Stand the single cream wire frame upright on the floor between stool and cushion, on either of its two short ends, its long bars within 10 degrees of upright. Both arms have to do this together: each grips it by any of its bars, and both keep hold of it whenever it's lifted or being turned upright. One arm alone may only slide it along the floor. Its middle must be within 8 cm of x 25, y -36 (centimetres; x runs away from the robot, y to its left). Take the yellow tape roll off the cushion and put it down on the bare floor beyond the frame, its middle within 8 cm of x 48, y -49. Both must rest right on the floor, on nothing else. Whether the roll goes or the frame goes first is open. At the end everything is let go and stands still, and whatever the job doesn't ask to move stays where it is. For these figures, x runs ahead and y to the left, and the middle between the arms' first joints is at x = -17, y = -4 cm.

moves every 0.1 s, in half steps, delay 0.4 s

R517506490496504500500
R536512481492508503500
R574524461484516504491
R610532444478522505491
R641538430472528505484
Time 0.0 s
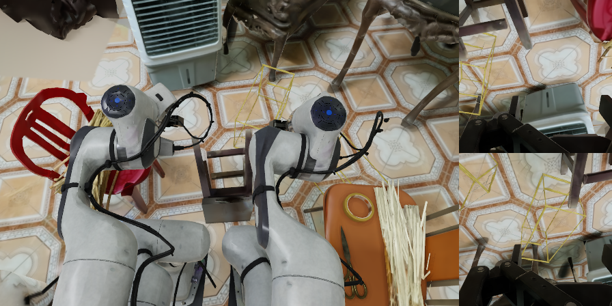C560 R549682373504587549400500509088e521639225 L448685381503588547400500506088e450639230

R656538424468530506492
R664538423467530506485
R666538423465530506491
R666540425465530506485
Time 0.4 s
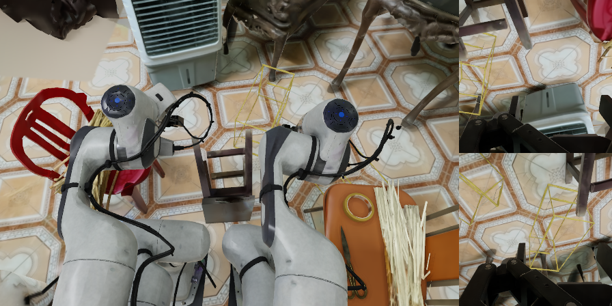C560 R558686367504590543401497516079e519638226 L448685381503588547400500506088e450639230

R664540425463530507492
R649536431465526506488
R634532439467522506494
R607522453474516505493
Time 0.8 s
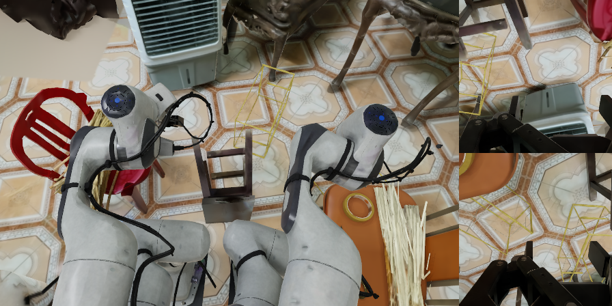C560 R580693355506595530406496533064e516632233 L448685381503588547400500506088e450639230

R584514461478512503500
R555504473484506500500
R532498482490502499500
R519492488494500499500
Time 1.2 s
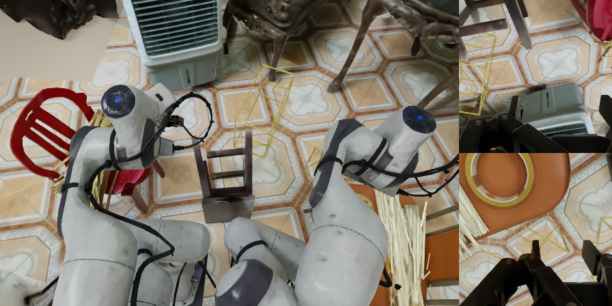C560 R600699346504599515412497546051e519623245 L448685381503588547400500506088e450639230

R512492486
R510490487
R510492487
R509492489
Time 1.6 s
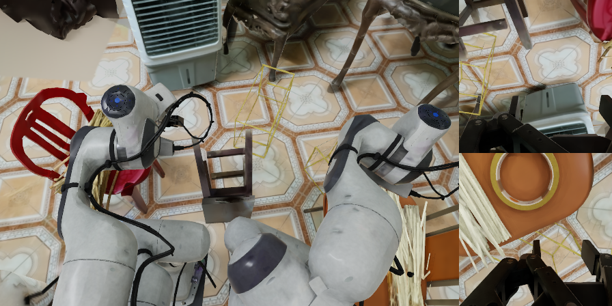C560 R607702343503600509414498551050e522619252 L448685381503588547400500506088e450639230

R507496493
R504498498
hold
hold
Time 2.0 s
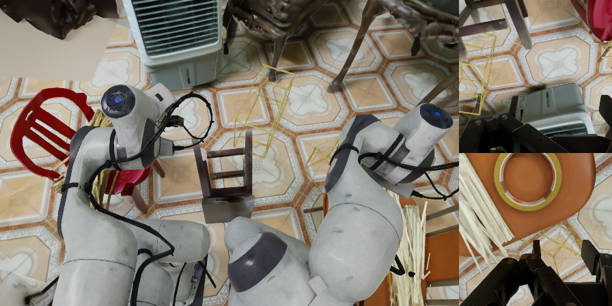C560 R608701342503600508414499551050e522619252 L448685381503588547400500506088e450639230

hold
R491510491
R483518480
R465536460
R448552442
R438566437504498500494
R434570440508498497494
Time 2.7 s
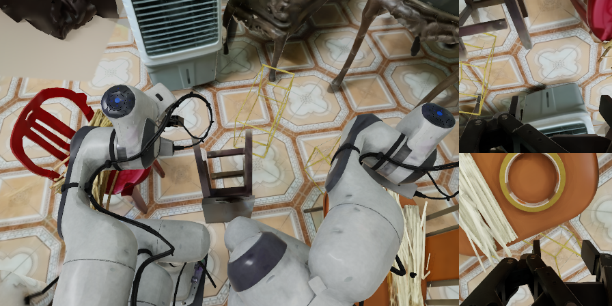C560 R609701341504600507414500550050e522619252 L448685381503588547400500506088e450639230

R443570459509498495490
R455570477511498495500
R469564494511498495494
R478556503510500497500
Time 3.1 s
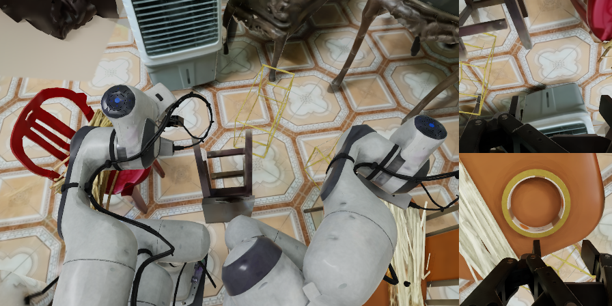C560 R605708333502600502414501551047e519620250 L448685381503588547400500506088e450639230

R485538508510500497500
R489522507510500497500
R493512507508500497500
R495508507508500497500
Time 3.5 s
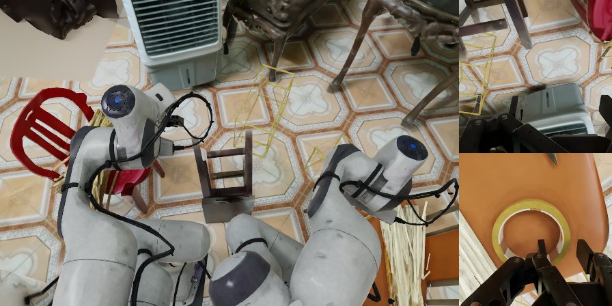C560 R600718328503600503413501550038e514623245 L448685381503588547400500506088e450639230

R495506507508500497500
R495506507508500497500
R493506505506500497500
R492502503
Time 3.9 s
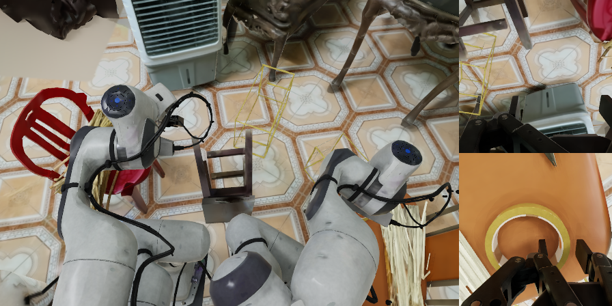C560 R599721328503600504413500550037e514624245 L448685381503588547400500506088e450639230

R492500501
R496496500
R498496500
hold
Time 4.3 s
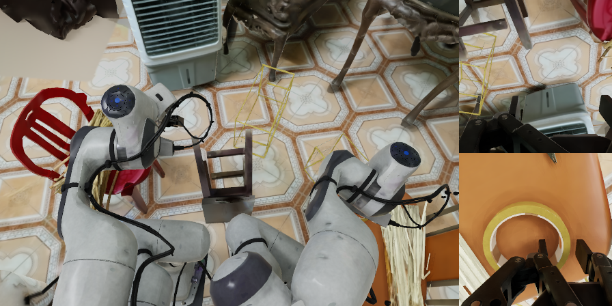C560 R599722329503600505413500550037e514624245 L448685381503588547400500506088e450639230

hold
hold
hold
hold
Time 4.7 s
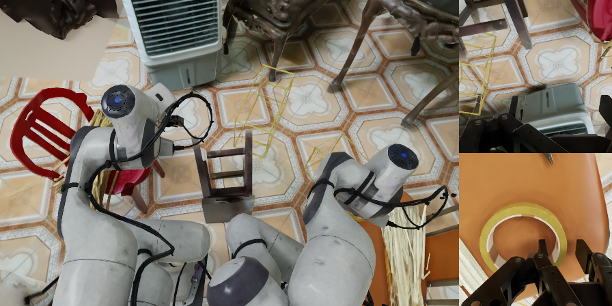C560 R599721329504600507413500549037e513625243 L448685381503588547400500506088e450639230

R500502500498502500463
R500502500498502500463
R500502500500502500464
R500502500500502500479
R500502500500502500488
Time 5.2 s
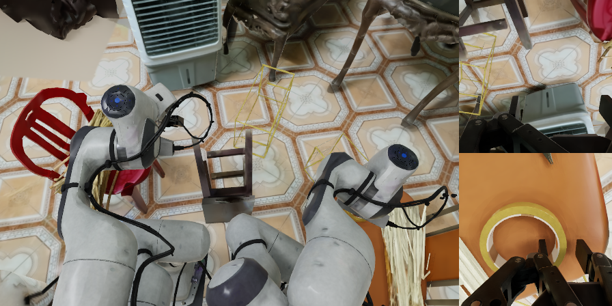C560 R599721329504600507413500549037e513625243 L448685381503588547400500506088e450639230

R500502500500502500488
R500502500500500500489
hold
hold
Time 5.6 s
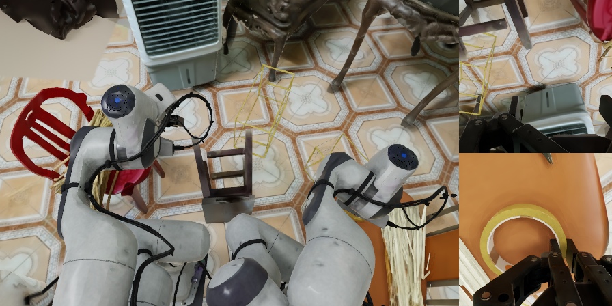C560 R598721329504600507413500550012e513625243 L448685381503588547400500506088e450639230

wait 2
R500482504
R501464508
R504430532500502500490
R505398558500504500490
R504404610500510502490
R499424657501516506490
R501462689497518508490
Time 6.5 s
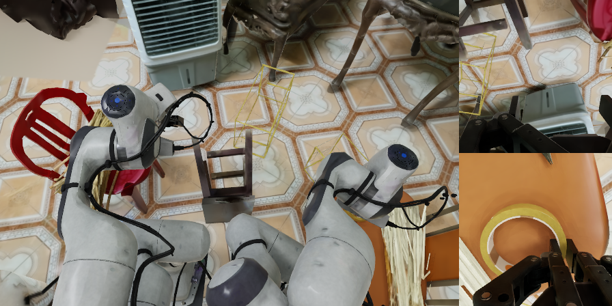C560 R599721329505600507413500550012e513625243 L448685381503588547400500506088e450639230

R507490707495520509490
R517508720493520507490
R521514723493522507490
R521512723495522507490
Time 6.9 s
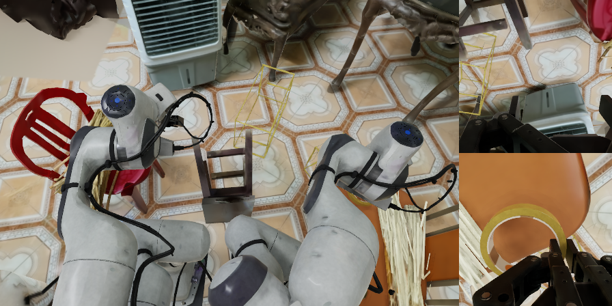C560 R600709338508599509416502554012e515624245 L448685381503588547400500506088e450639230

R520510723497522506490
R518506724499522506490
R514506724499522506490
R512514724501522506490
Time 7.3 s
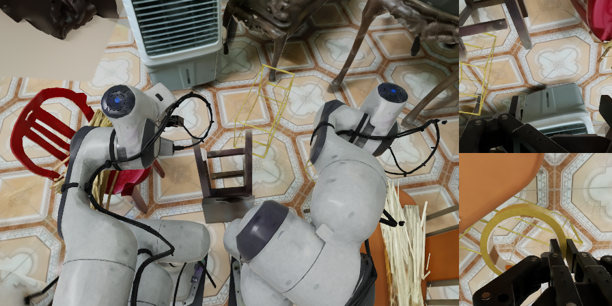C560 R601709368508599507423501564012e528614269 L448685381503588547400500506088e450639230

R510522725501522506490
R505542717499522506490
R502558713497520508490
R498584700497518508490
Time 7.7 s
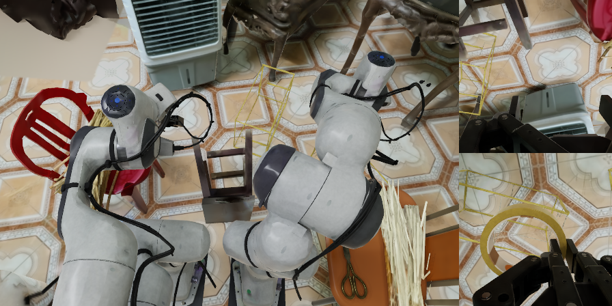C560 R604711397509599506431502573012e537613295 L448685381503588547400500506088e450639230

R497604692499518508490
R495630668499516508490
R490646650499512508490
R487660626501510506490
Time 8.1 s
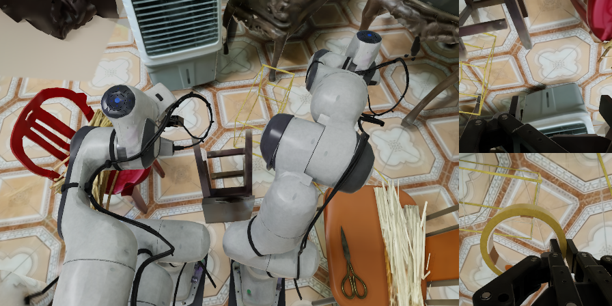C560 R607718424510599505440502580012e543622320 L448685381503588547400500506088e450639230

R487670608503508506490
R484678585505504505490
R484682566505502507490
R482682553505502507490
